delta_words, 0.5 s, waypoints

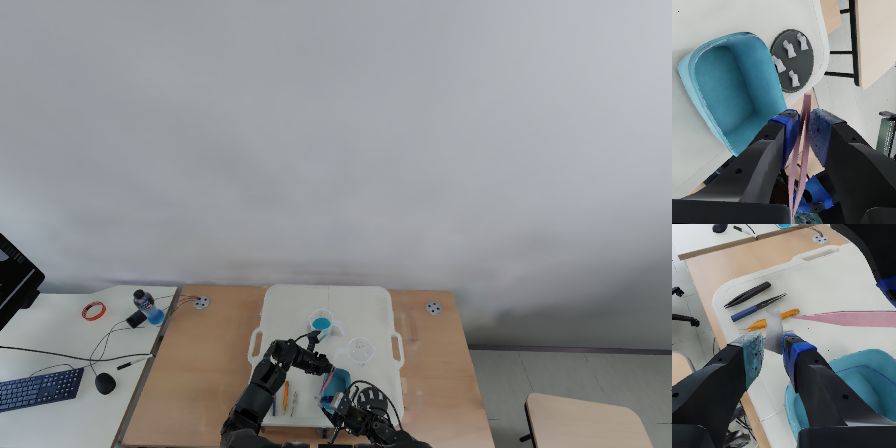R -8 1082 302, -82 34 46, 49 -1 87, 11. L 20 1066 390, 72 69 -1, 64 -68 -35, 7. Camera 1238, 2 72 70, 100 -3 0

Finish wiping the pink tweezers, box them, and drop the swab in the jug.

R right 83 down 5 away 84 tipnear 4 cw 13 tipright 4 close 11 L right 17 down 35 away 3 tipaway 15 ccw 18 tipleft 24 close 7
